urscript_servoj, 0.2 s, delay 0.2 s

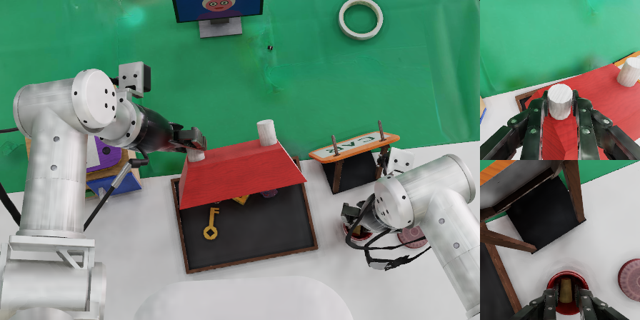R joints 36 31 -122 77 41 -77 128, 321 -250 29, 3 9 -100, -36 -93 -9, 25. L joints -64 -6 105 -45 -39 84 -89, 481 50 142, 6 -41 -91, -12 -91 40, 30. Camera 139 1 1314, 25 -3 -97, -11 -99 0
servoj([0.6341, 0.5486, -2.1306, 1.3368, 0.7191, -1.3365, 2.2295]) # right
rq_move(202) # right
servoj([-1.1242, -0.1037, 1.8412, -0.7849, -0.6736, 1.4600, -1.5607]) # left
rq_move(190) # left

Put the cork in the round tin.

servoj([0.6332, 0.5681, -2.1213, 1.3824, 0.7291, -1.3701, 2.2438]) # right
rq_move(200) # right
rq_move(255) # left
